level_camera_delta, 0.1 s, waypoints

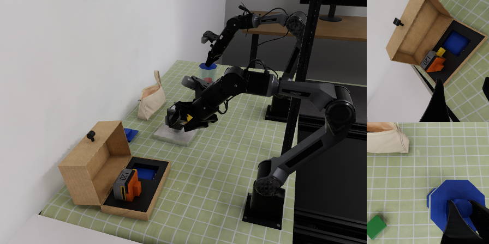R 118 554 1454, -46 87 20, 36 -2 93, 22. L -10 489 794, -66 71 25, 74 53 42, 50. Camera 745, 0 52 86, 100 0 0

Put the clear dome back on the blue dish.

R499530501500499500478 L500500501501500500501
